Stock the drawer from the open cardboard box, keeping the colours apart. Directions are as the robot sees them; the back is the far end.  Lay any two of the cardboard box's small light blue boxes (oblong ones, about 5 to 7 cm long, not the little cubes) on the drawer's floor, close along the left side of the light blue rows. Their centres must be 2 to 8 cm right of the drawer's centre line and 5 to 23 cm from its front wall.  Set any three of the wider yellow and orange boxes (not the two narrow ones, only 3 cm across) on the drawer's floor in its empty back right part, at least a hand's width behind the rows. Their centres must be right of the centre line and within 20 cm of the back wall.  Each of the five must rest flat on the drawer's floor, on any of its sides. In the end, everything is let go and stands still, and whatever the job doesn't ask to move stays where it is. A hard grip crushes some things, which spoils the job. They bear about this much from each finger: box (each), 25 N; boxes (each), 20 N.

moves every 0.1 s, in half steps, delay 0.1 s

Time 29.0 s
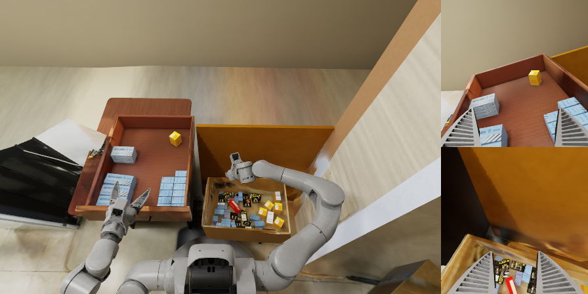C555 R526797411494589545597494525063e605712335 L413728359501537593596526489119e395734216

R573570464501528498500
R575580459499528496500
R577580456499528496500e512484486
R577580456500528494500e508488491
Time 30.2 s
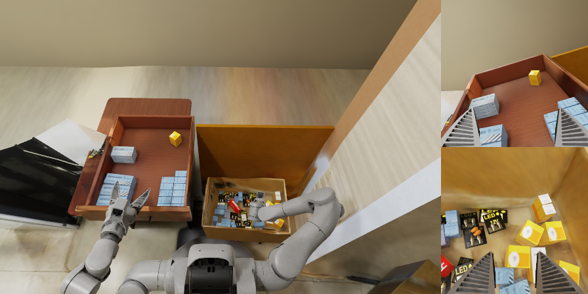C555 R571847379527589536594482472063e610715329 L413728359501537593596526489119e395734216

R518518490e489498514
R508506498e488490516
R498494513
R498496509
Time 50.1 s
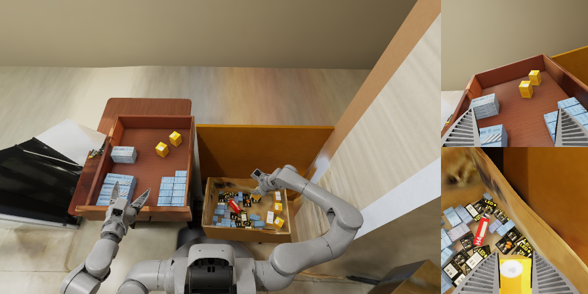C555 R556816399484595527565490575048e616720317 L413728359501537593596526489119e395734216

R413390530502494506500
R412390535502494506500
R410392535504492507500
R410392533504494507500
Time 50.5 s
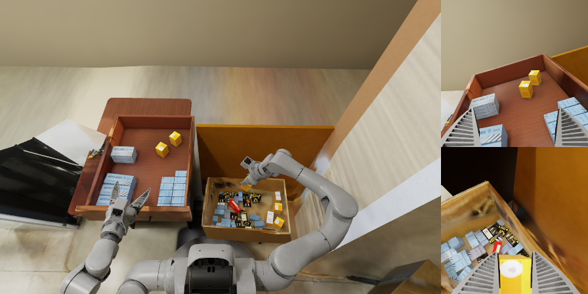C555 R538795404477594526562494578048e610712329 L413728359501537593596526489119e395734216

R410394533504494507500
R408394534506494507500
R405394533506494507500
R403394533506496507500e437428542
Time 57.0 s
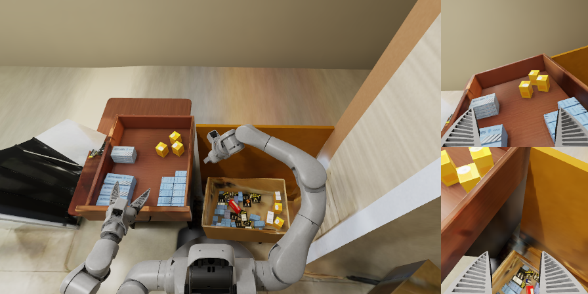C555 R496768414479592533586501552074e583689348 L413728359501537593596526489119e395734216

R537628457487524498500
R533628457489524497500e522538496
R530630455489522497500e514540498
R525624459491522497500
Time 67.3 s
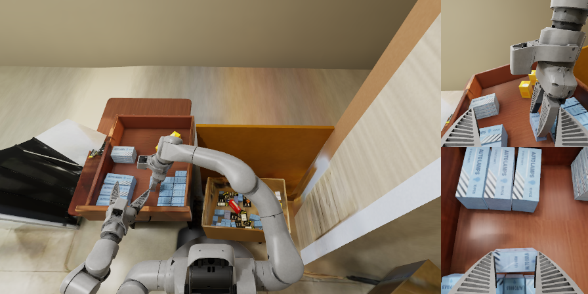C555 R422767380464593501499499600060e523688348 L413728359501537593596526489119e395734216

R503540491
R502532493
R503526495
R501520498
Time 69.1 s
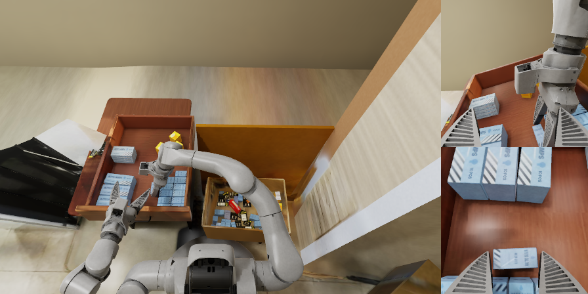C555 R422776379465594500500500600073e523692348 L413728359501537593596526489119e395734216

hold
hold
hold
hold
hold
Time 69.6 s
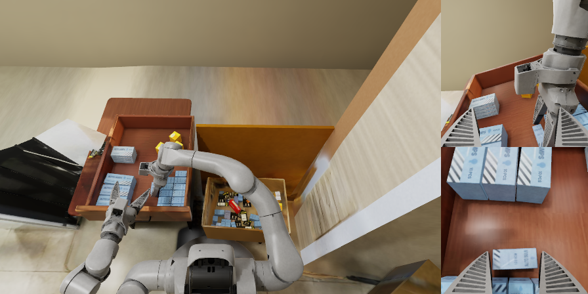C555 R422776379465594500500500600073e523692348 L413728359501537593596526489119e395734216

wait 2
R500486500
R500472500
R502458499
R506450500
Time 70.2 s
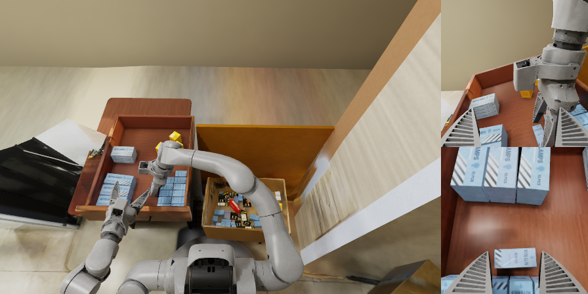C555 R422771379465594500500500600073e524689348 L413728359501537593596526489119e395734216

R519438509498500501500
R532428517499502502500
R563420529499508502500
R589414523494514502500
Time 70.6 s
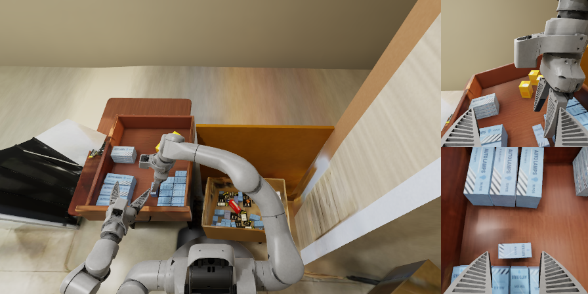C555 R429758380464593499501502600073e530682348 L413728359501537593596526489119e395734216

R610420517493520498500
R621428512494524495500
R630446507494528493500
R636462501493530492500e597454488
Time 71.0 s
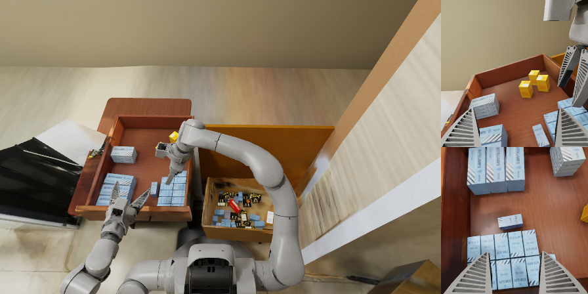C555 R452744381466594499517508598073e546673348 L413728359501537593596526489119e395734216

R639492496491532490500e602462484
R637510498491532492500
R632538496491532490500
R625558494489532491500
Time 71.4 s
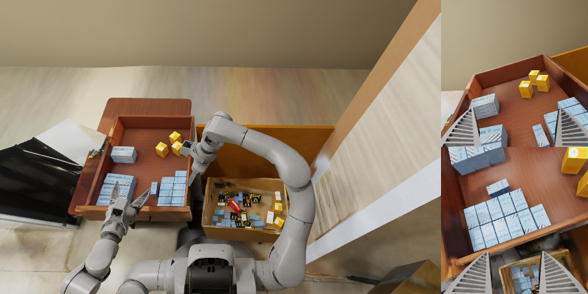C555 R479748378472596498540514591073e565668345 L413728359501537593596526489119e395734216

R612570491491530490500
R600578493491530492500e571484464
R591584491491530492500e561488467
R587584490493530492500
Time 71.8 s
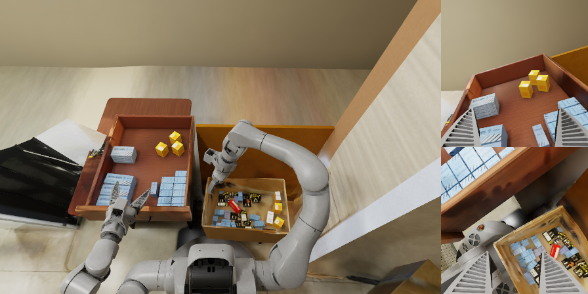C555 R499763375478597495557517580073e579667341 L413728359501537593596526489119e395734216

R586592487493530492500
R583596485493530492500
R581596484493530492500
R581598484493532492500
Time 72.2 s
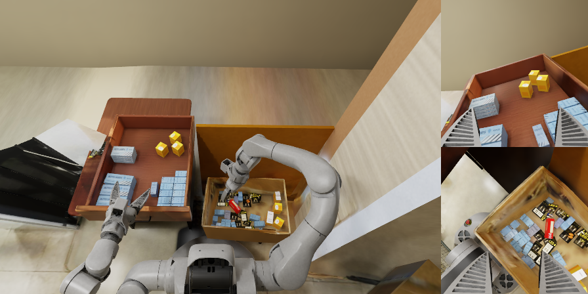C555 R520785371485599493576516563073e590671337 L413728359501537593596526489119e395734216

R580602480493532492500e550552491
R579604478493532490500e550562491
R581608471493534490500
R581608471493534490500
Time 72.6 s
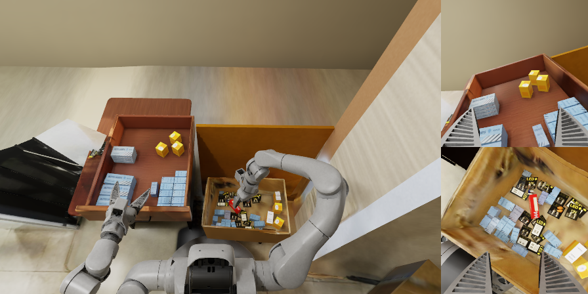C555 R538806367491599491590512543073e599680334 L413728359501537593596526489119e395734216

R579606472495534489500
R579608472495536489500e539570484
R581608469495536489500e540576480
R583610464494536487500
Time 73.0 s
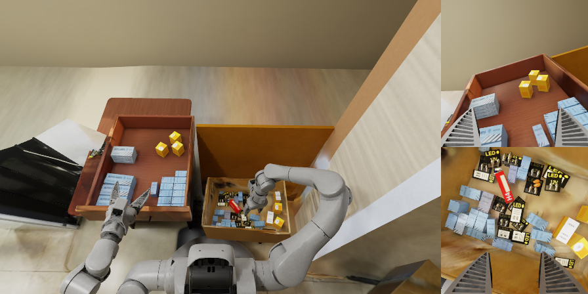C555 R554826362497599489598505520073e606691331 L413728359501537593596526489119e395734216

R580602468496534487500
R574596469498532488500e527568473
R563578473499526490500e525564472
R553566476498520492500
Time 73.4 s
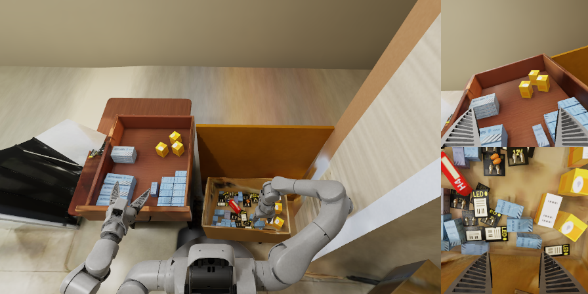C555 R567843357502599487600498501073e611701328 L413728359501537593596526489119e395734216

R541552483498516492500
R536542487500512494500
R522526489501508496500e507522488
R511512497e506514492
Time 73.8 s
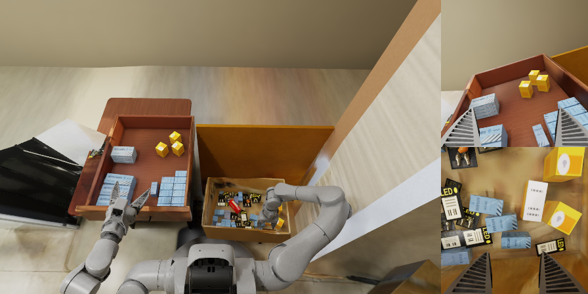C555 R574852353505599486599493490073e613707325 L413728359501537593596526489119e395734216

R506506500
R505504503
R505502503
R505502503
R504502501
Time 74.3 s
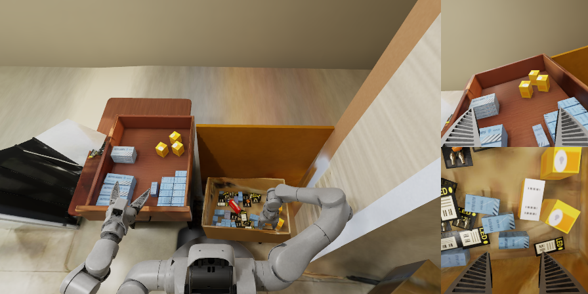C555 R575852353505599486599493489073e613709324 L413728359501537593596526489119e395734216

hold
hold
hold
R499510498
R499520498
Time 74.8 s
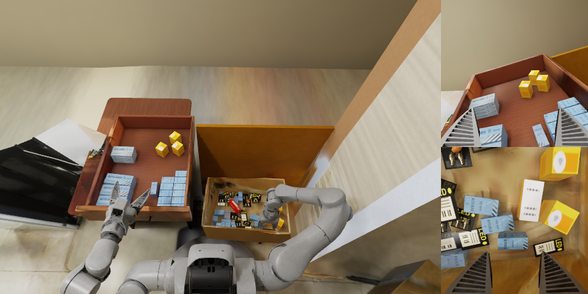C555 R575853353506599486599493489073e613709324 L413728359501537593596526489119e395734216

R497530497
R494534500
R496534499
R498532501
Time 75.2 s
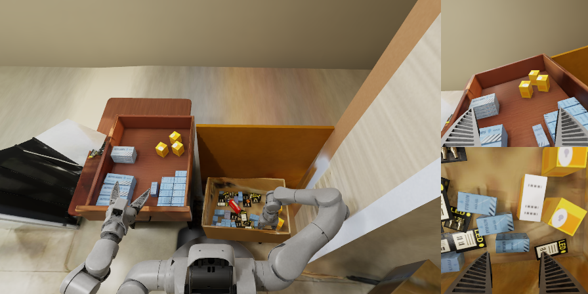C555 R575858352506599486599492489073e612712326 L413728359501537593596526489119e395734216

R496526501
R496522501e498524499
R494520502e499522498
R500520494
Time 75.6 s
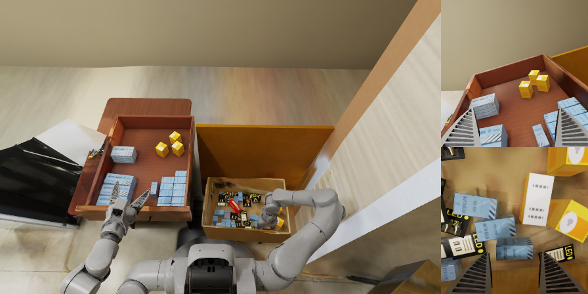C555 R575864352506599487599493489073e611716327 L413728359501537593596526489119e395734216

R499516498
R497516503
R497516503
R495516504
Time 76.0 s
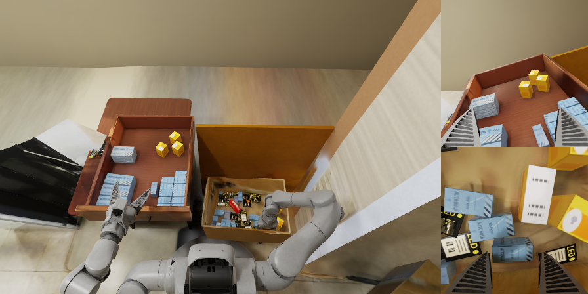C555 R576867351506599486599492489073e610718327 L413728359501537593596526489119e395734216

R495514506
R495514506
R495510504
R495508504
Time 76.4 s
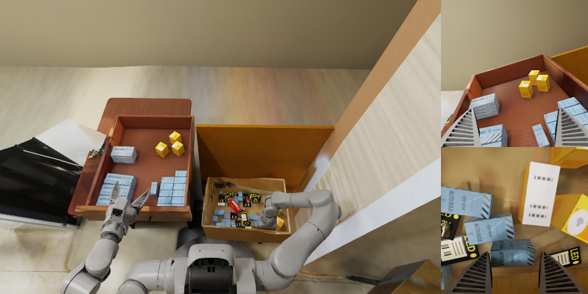C555 R576870351506599486599492489073e610720327 L413728359501537593596526489119e395734216

R495504506501502502495
R495500506501502502495
R495498504501500502495
R493498504501500502495
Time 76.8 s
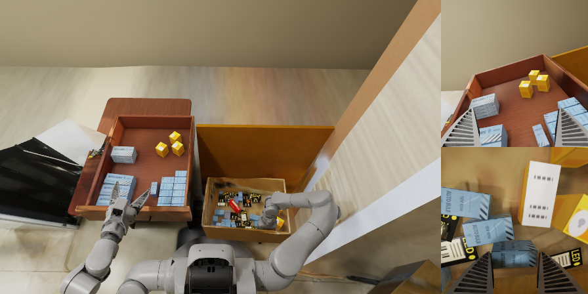C555 R576871351506599486599492489068e610720328 L413728359501537593596526489119e395734216

R493498504501500502495
R495498504500500500495
hold
hold
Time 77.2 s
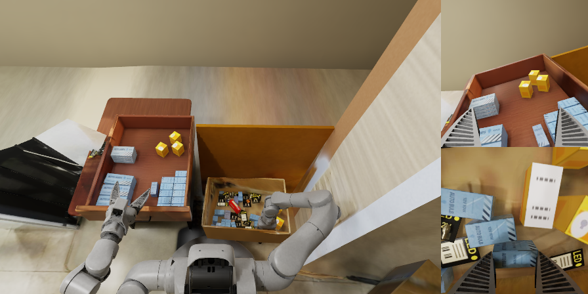C555 R575871352506599486599493489060e609720328 L413728359501537593596526489119e395734216

hold
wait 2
R500500500500500500495
R500500500500500500495
R500500500500500500495
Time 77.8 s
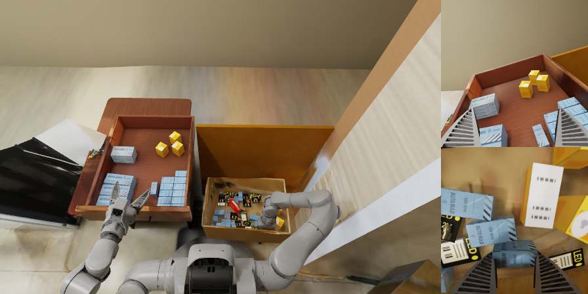C555 R575871352506599486599493489058e609720328 L413728359501537593596526489119e395734216

R500500500500500500495
R500500500500500500495
R500500500500500500508
hold
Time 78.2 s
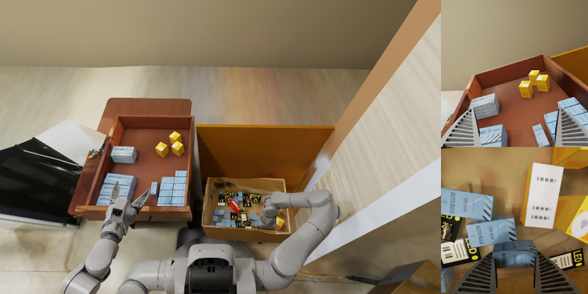C555 R575871352506599486599493489058e609720328 L413728359501537593596526489119e395734216

hold
hold
R500492500
R502482499
R502470499
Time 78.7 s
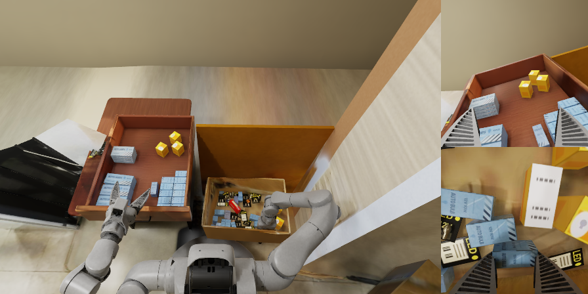C555 R575870352506599486599492489058e610719328 L413728359501537593596526489119e395734216

R503464495
R499450498
R498440501
R488424514501490504500e520470475
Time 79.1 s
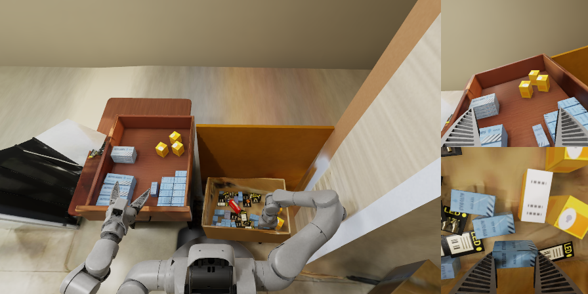C555 R575860352506599486599492489058e612714325 L413728359501537593596526489119e395734216

R479410521504480505500e516468478
R464394532506466505500
R451382538506456507500
R439378546509448508500
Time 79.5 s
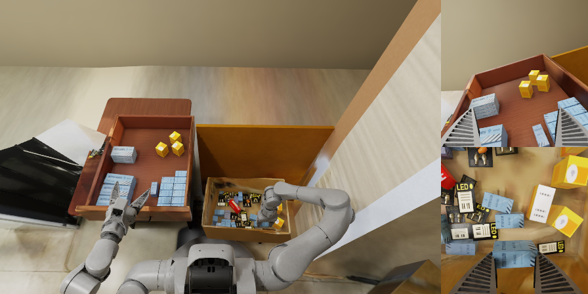C555 R568840356505599489599496510058e614706323 L413728359501537593596526489119e395734216

R434382545511444507500
R427388543511444507500e482458522
R427392541511444507500e478464525
R426398533510444505500
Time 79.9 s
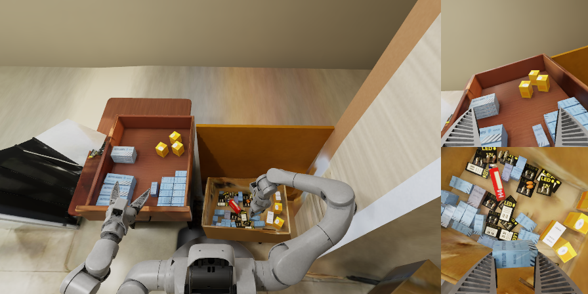C555 R555819364502600497591500542058e610697327 L413728359501537593596526489119e395734216

R424398531511442503500
R422398534511442503500
R422400532511444501500e455468537
R424402531511446501500e451472538
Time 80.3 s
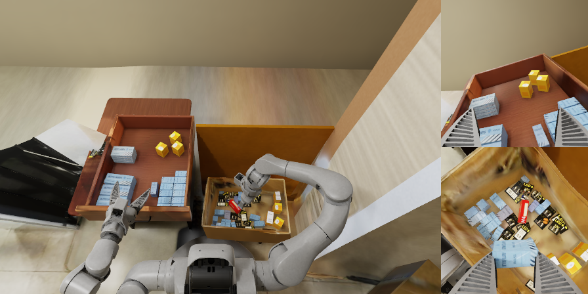C555 R537797372497600505566498575058e603688334 L413728359501537593596526489119e395734216

R424410525509446502500
R422410526508446500500
R421414522510446497500
R418416520510448497500
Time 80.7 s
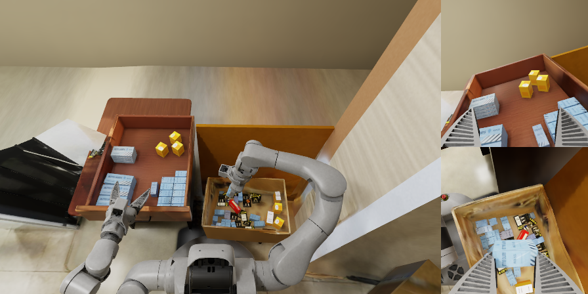C555 R518775380492599512528490595058e591682341 L413728359501537593596526489119e395734216

R411406525510446499500
R408404526512444498500e453420489
R395396527515438500500e451412481
R395398532516440499500
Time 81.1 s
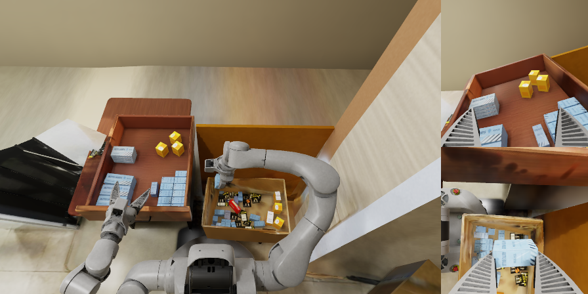C555 R499756386486598516491483598058e582672342 L413728359501537593596526489119e395734216

R400412530515444500500
R400428528512444498500
R398440529512444498500
R395460527511444497500
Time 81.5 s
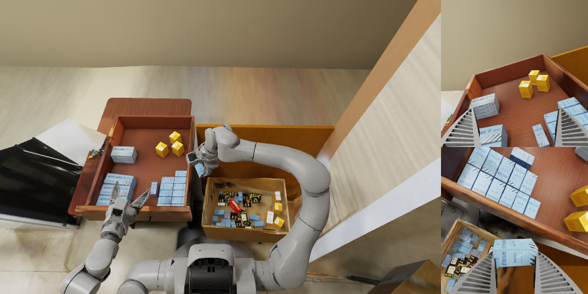C555 R479740392479596518454474585058e570664343 L413728359501537593596526489119e395734216

R392474522511444497500
R391496518511444497500
R393512518512444498500
R396536515512444498500
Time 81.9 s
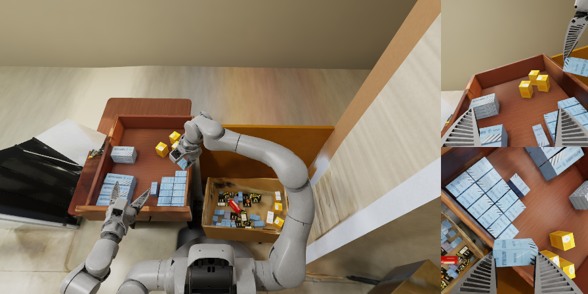C555 R459736397474595518428468562058e557667346 L413728359501537593596526489119e395734216

R398552514511444497500
R400570509511444497500e408562515
R403584504511444497500e404570508
R416590500513450494500
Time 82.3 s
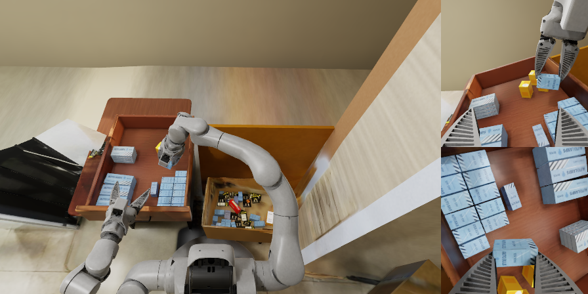C555 R438746401468593516410465526058e541679350 L413728359501537593596526489119e395734216

R427596493513456494500
R450588488510468493500
R471578486507480494500
R487562491503490495500
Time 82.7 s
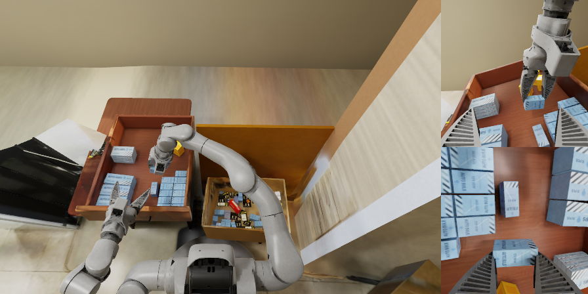C555 R424763400467593515406467497058e526692350 L413728359501537593596526489119e395734216

R497554497501496496500
R502542501
R507536502
R507528504
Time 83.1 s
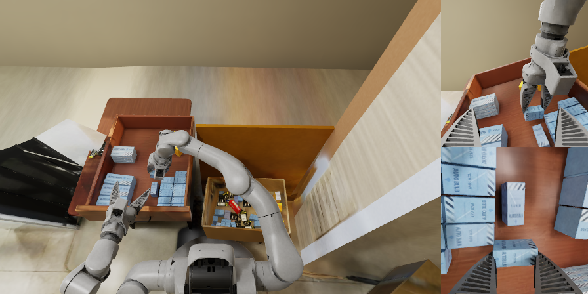C555 R423771399467594514405468495058e524696349 L413728359501537593596526489119e395734216

R508524506
R508516506
R508510506
R506506507
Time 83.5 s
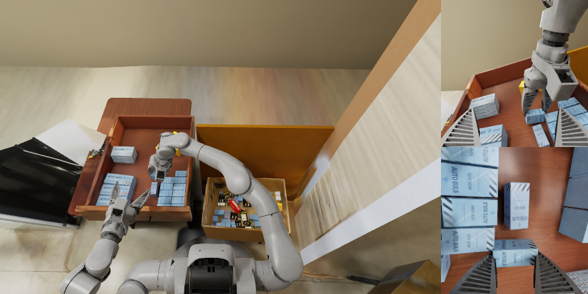C555 R423773399467594514405468495058e525697350 L413728359501537593596526489119e395734216

R506506507
R506506507
R506506507
R506504505
R503502503
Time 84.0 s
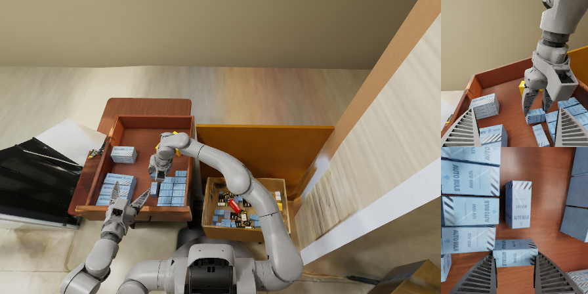C555 R424774399468594514405468495058e525697350 L413728359501537593596526489119e395734216

hold
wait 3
R500500500500500500514
R500500500500500500512
R500500500500500500507
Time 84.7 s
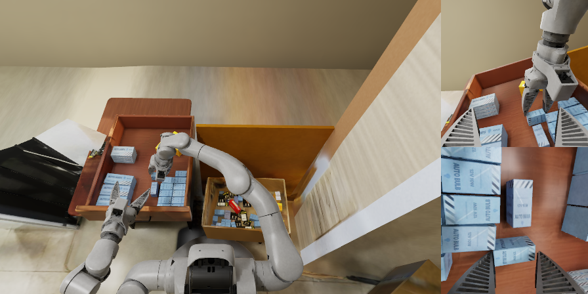C555 R424774400468594514405468495068e525697350 L413728359501537593596526489119e395734216

hold
hold
hold
R502488499
R502476499
